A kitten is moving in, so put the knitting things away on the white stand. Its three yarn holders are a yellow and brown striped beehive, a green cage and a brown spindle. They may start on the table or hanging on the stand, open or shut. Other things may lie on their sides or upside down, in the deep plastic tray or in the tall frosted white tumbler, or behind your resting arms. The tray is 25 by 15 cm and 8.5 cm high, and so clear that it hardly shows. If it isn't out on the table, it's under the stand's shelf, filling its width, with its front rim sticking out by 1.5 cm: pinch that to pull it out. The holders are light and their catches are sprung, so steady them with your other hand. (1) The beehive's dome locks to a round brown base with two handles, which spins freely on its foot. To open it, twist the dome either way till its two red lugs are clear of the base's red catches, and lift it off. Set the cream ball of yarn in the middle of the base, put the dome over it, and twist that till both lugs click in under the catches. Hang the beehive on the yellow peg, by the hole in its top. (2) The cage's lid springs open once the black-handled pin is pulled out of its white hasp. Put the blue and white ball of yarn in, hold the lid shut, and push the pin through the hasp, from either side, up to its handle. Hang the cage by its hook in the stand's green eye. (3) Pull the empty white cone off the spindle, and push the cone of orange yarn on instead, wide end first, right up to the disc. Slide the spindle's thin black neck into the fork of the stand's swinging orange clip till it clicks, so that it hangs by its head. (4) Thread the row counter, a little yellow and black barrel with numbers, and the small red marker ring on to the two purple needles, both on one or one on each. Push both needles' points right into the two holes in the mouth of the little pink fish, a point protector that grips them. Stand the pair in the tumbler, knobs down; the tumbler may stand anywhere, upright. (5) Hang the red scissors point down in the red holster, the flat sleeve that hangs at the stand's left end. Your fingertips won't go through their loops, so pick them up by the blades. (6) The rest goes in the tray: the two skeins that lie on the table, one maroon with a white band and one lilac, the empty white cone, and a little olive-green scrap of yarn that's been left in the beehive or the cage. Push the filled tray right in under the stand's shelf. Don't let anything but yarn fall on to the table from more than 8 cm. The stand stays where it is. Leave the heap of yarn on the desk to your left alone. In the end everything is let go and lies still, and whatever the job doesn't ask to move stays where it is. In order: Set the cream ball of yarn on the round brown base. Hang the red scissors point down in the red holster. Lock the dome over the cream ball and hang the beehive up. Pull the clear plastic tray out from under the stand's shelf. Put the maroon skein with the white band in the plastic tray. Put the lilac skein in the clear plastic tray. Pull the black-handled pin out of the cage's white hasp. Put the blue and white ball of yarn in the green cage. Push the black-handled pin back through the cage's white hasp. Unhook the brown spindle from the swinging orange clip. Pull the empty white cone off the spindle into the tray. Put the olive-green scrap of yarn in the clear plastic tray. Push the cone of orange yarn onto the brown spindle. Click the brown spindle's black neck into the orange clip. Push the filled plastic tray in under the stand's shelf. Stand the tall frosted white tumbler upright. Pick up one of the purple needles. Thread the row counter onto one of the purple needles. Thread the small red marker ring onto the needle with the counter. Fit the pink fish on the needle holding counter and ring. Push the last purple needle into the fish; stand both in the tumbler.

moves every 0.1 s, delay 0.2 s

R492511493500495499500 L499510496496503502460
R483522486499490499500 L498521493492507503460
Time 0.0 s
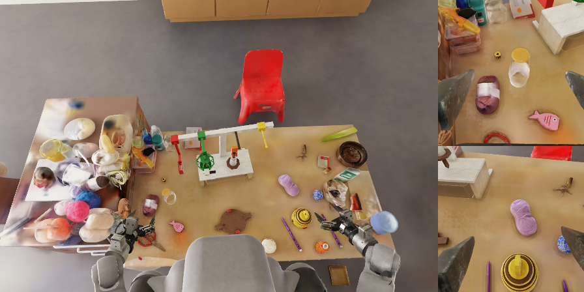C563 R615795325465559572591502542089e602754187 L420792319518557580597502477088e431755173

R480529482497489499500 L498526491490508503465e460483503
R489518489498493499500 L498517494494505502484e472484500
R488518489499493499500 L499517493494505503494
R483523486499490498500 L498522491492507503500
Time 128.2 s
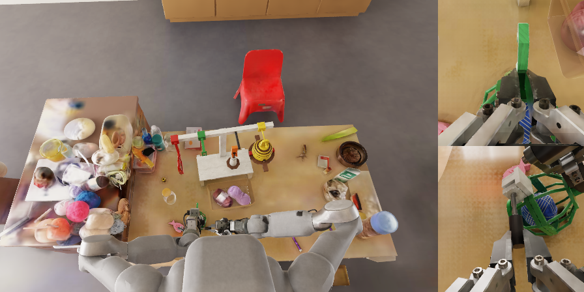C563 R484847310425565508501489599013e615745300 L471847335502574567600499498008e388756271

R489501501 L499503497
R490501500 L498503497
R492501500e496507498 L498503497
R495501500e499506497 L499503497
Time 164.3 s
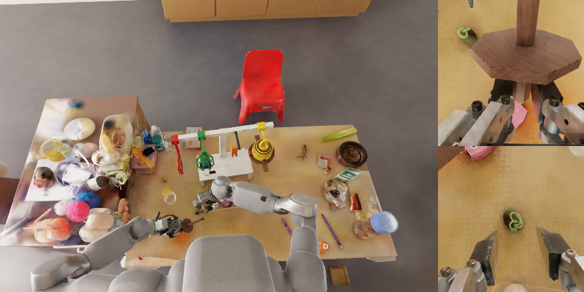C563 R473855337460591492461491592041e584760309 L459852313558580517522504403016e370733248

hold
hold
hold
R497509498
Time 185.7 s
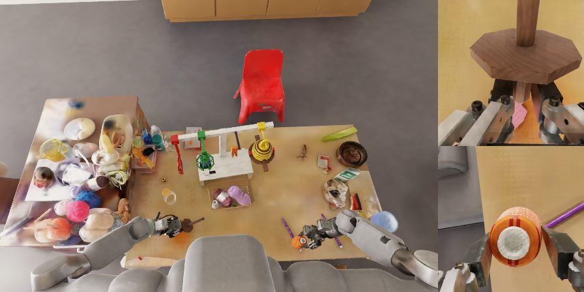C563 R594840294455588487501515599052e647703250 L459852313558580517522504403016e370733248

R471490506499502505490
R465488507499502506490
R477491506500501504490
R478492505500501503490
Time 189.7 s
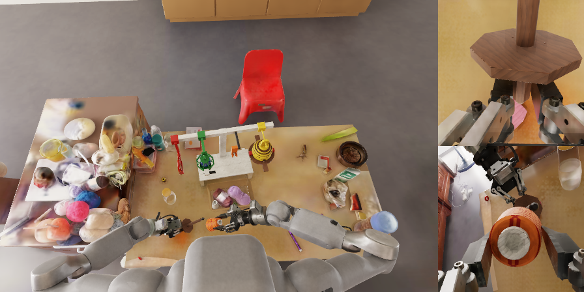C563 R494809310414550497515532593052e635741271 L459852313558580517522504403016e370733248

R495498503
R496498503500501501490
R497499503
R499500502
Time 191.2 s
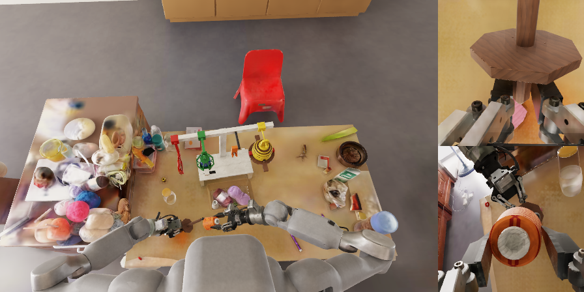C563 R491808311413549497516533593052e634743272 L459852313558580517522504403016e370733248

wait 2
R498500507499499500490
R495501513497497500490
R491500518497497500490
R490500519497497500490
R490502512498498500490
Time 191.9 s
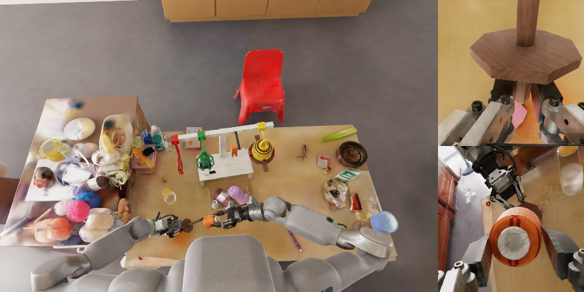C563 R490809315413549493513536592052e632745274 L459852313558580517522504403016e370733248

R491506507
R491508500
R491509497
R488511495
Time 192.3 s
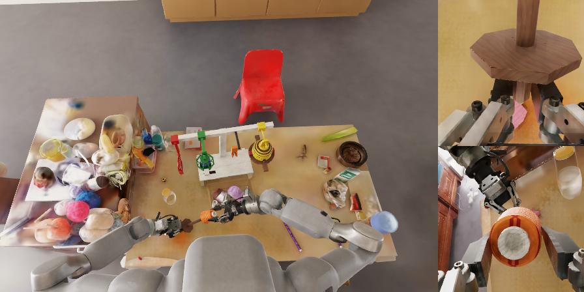C563 R487811319413549491512537592052e628749279 L459852313558580517522504403016e370733248

R486514495
R481519494
R478523493
R477525492
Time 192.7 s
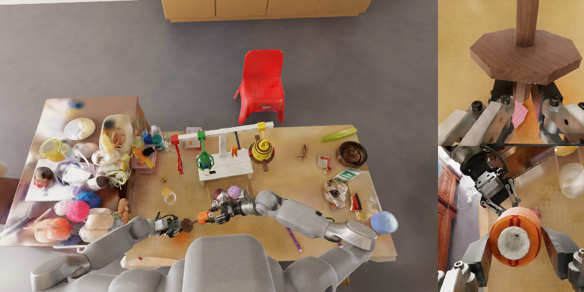C563 R482816318414550491512537592052e624753280 L459852313557580517523505403016e370733248

R477524493
R485515495
R487513495
R486514495
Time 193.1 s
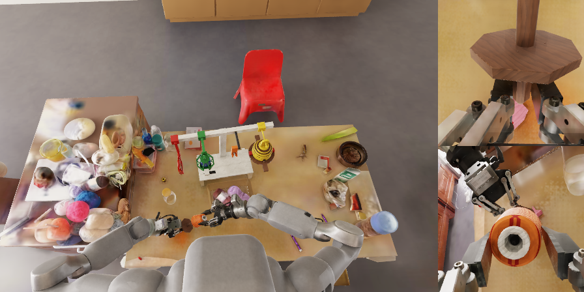C563 R475824316414550491512538592052e617759282 L459852313558580517522504403016e370733248

R485514495
R488511496
R490510496
R491508496
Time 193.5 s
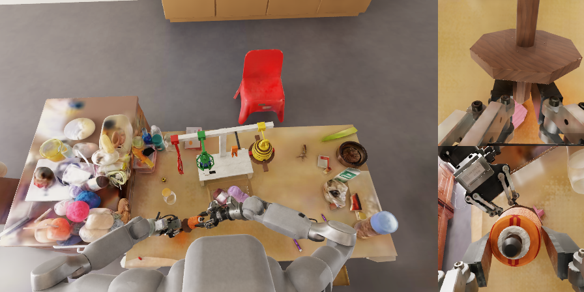C563 R471829315414549491512538592052e614763283 L459852313558580517522505403016e370733248

R492507497
R493506497
R495504498
R495503498
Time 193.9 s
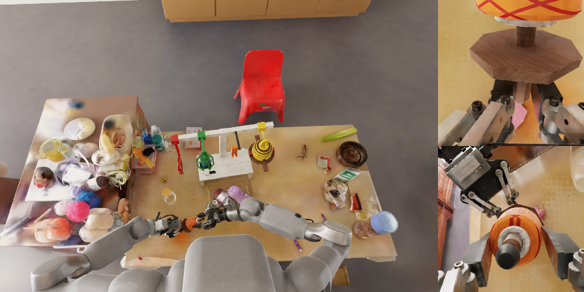C563 R468832315414549491512538592052e611764283 L459852313558580517522504403016e370733248

R495504498
R494505497e493507497
R494505497e493508496
R496503498
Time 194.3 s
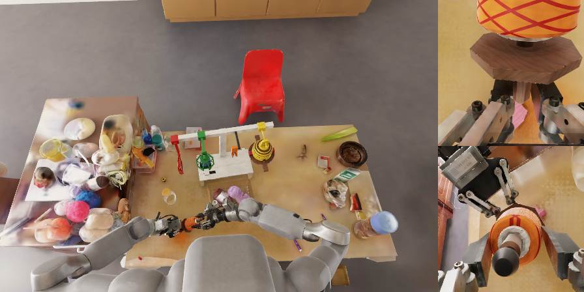C563 R467833314414549491511537592052e610766283 L459852313558580517522504403016e370733248

R497501499
R498500499
R498500499
R498500499
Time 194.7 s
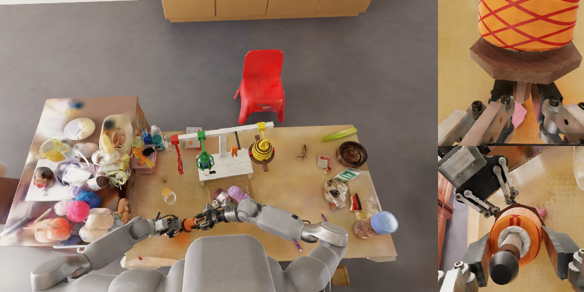C563 R466834314414549491512538592052e609767282 L459852313558580517522504403016e370733248

R498500499
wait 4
R500500499499499500524
R500500499499499500524
R500500500500500500521
R501500500500500500508
hold
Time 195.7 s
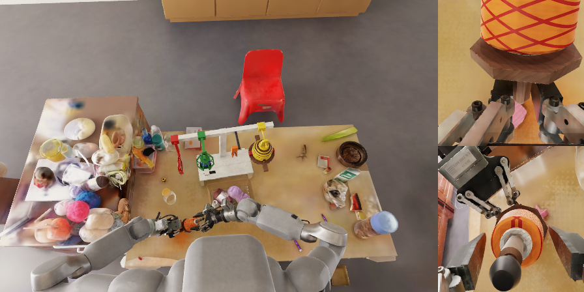C563 R466834314413549490511538592073e608767283 L459852313558580517522504403016e370733248

hold
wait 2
R514493502
R526486504
R533482508
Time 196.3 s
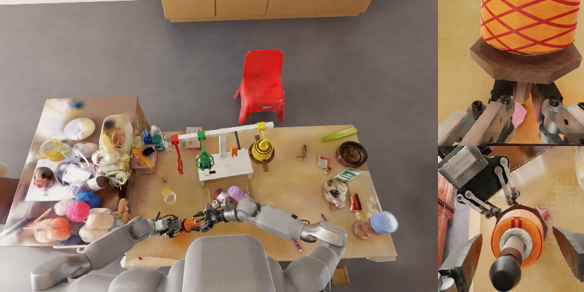C563 R467833313413549489510539592074e610766282 L459852313558580517522504403016e370733248

R523486505
R521485507502503499500 L509495510502496498490
R523479509502505500500 L518490521504493495490
R527476510502506499500e524484481 L525487523504492493490
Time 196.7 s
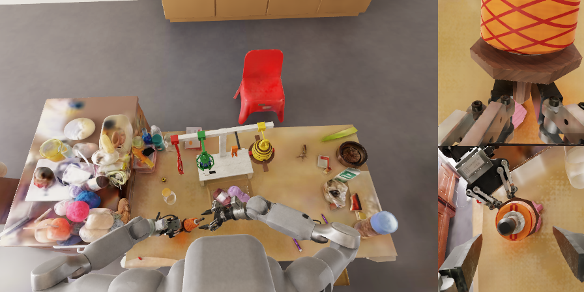C563 R477827316413549491512538592074e619760279 L460852315558579519525505403016e371733248

R519484507502504499500e516490485 L516491515503494496490
R512482508503506500500 L516491515503494496490
R512479513504510499500 L520489521504492495490
R513474513504512498500 L525487524505491494490
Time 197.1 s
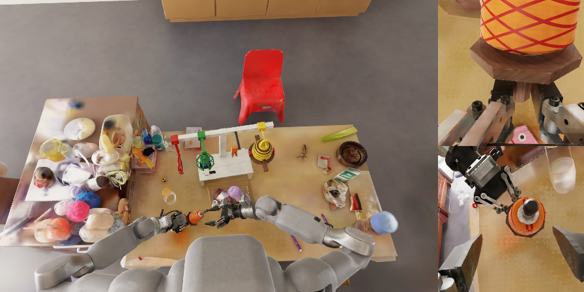C563 R485819320413550500520535592074e626754274 L468847323561573530535508407016e372737249

R508483506502507499500 L516492514503495496490
R507484505502506500500 L515492514503495496490
R510482513504510499500 L518489522504491495490
R511477514505512498500 L525487524505491493490e510522498
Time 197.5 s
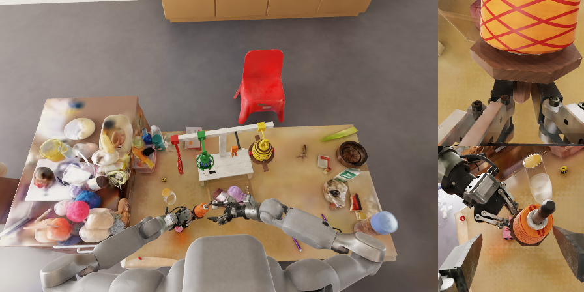C563 R490810326416551517536529589074e631750269 L477842333562566542547511413016e374742249

R506484506502507499500 L516492513503495496490e507516497
R507487506502506499500 L514494515503494496490
R512487515504510498500 L518492523504491495490
R513483516505512499500 L525490525505491493490
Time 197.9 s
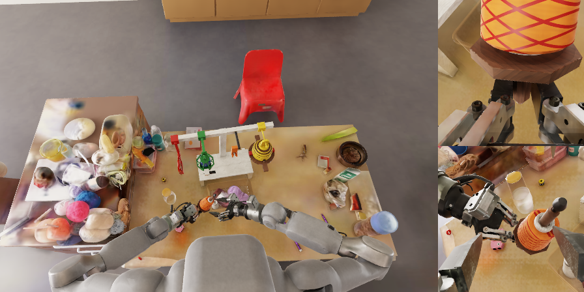C563 R493804330419552528546525585074e633747266 L483839339562560551556512418016e377748250

R507489508502507500500 L513495514502495496490
R507493509502506499500 L513497514502494497490
R513493518504510498500 L517495523504491496490
R515490519504512499500 L525493524505491493490
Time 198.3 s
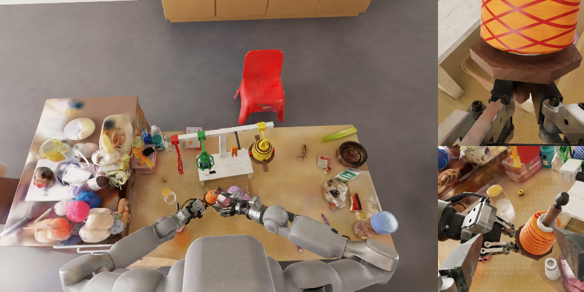C563 R498799336425552541558520579074e635745263 L490836348560553561565512425016e383756251

R515493520504512499500 L522496525505491494490e526531499
R516495521504512499500 L522498526505490494490e530532499
R515496521504512499500 L521498525505490494490
R515498522504512499500e494514493 L521499525505491494490
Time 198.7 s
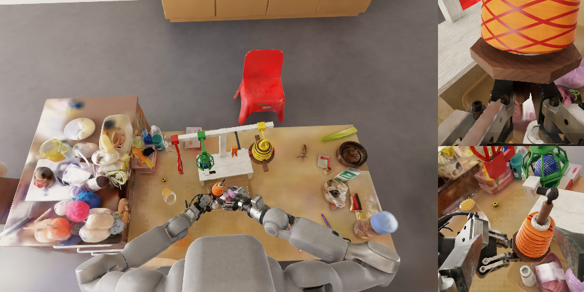C563 R505796345435550558572514568074e635747261 L501832358555542572576510436016e393767252

R515499524504512499500e492517493 L522500526505490494490
R516501524504512499500 L521501526504490494490
R517501524504512498500 L521501525504490494490
R517501524504512499500 L520501526505490495490
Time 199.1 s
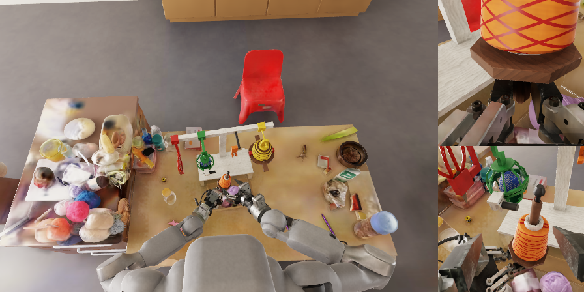C563 R513796356450547573584507553074e632752259 L512830370547529583586506449016e409779254

R514500522504511499500 L520502523504492495490e541519503
R509502514502507499500 L511503515502495497490e527512500
R507501511501505500500 L504503514501496498490
R510501513502506499500 L502502516502496499490
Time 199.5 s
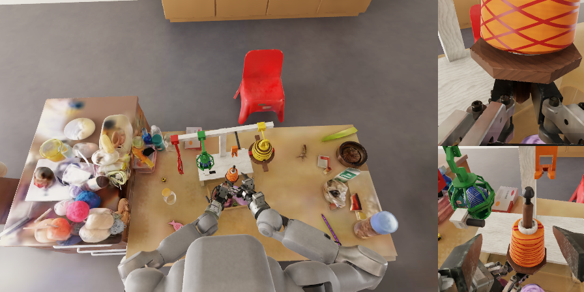C563 R518795363460544580590504543074e629756259 L519830377541522589591502458016e421785256

R509500512502506499500e491512496 L504500516502497499490
R506501509502505500500e491512496 L502501513501498499490
R505502508501504500500 L501500511501498499490
R504502506500503499500 L502500509
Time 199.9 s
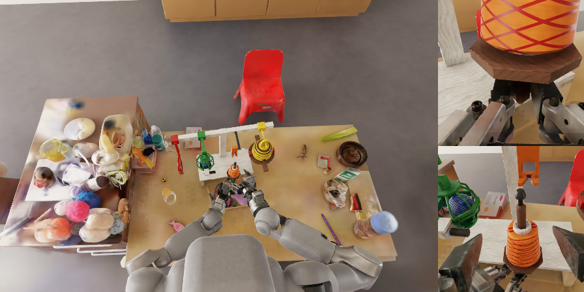C563 R522795368467542585594502535074e626760259 L521830383537520591592501462016e427787258

R504500506501503499500 L502500507501498500490
R503499506 L501500507
R503500505501502500500 L502500506500499499490e502498509
R504500505501503500500 L501499507e501498510
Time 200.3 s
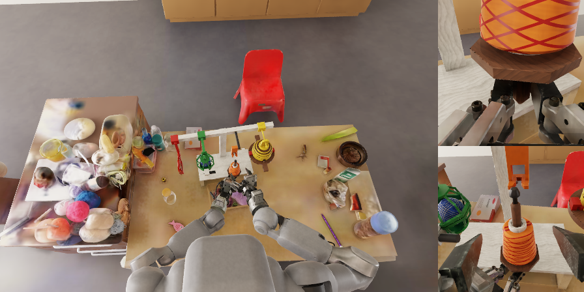C563 R523796370470542586595501532074e625762259 L522830385535519592593501464016e430787260

R503500504 L502499506
R501500502 L501500503
hold
hold
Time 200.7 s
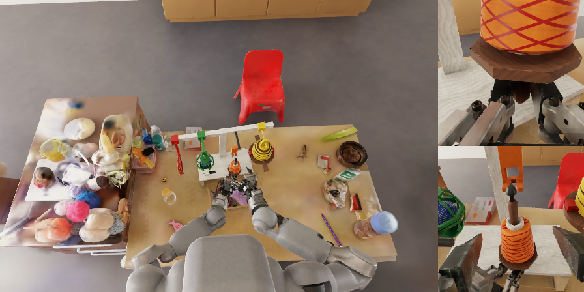C563 R524796371472541587595501530074e624762259 L522830387535518592593500465016e430787262

hold
R498480509500500500474
R496459516500500500474
R492456528503500501481
R489472531503500501494
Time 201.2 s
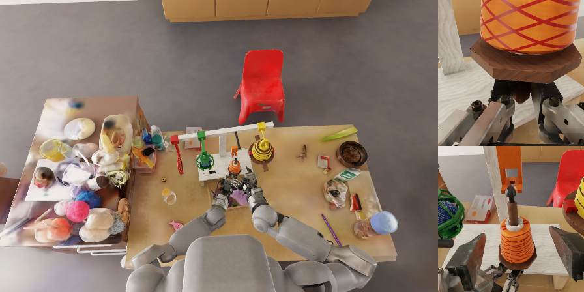C563 R524790374473543586595501530054e623763262 L522830387535518592593500464016e430787262

R492488525
R493497521
R494504518
R495507515
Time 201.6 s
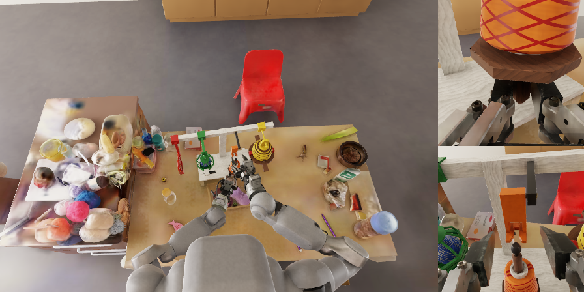C563 R521782384472540587595501530049e618765269 L522830387535518592593500464016e430787262

R496507511e498496514
R496506509e500494513
R498504507
R499504506
